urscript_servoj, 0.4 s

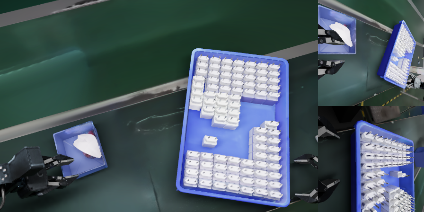R joints 52 -26 -31 -102 4 -15 68, 146 -381 28, 31 61 -73, 89 -45 0, 88. L joints 1 60 -18 -117 13 23 -63, 350 208 140, 3 -68 -73, -100 -5 0, 36. Camera 190 22 848, 33 -11 -94, -31 -95 0
servoj([0.9057, -0.4586, -0.5327, -1.7746, 0.0680, -0.2684, 1.1939]) # right
rq_move(44) # right
servoj([0.0133, 1.0499, -0.3146, -2.0433, 0.2302, 0.4074, -1.1067]) # left
rq_move(169) # left

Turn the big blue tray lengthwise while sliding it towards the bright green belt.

servoj([0.8967, -0.4266, -0.4790, -1.8828, 0.1148, -0.1682, 1.1630]) # right
